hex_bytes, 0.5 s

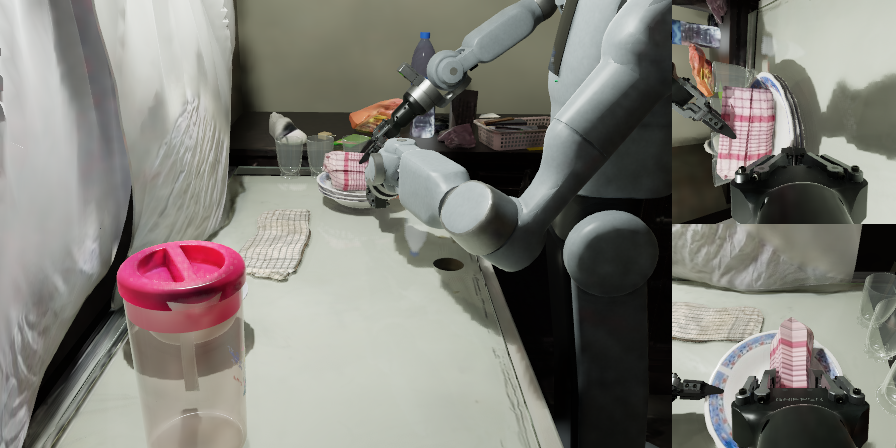R 60 452 1534, -70 71 -11, -9 7 99, 42. L 74 507 1413, -15 50 85, 9 87 -49, 3. Camera 553, 0 38 93, 100 0 0

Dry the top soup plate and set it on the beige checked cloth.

7C4866835800800800FFF800800800800800800FFF
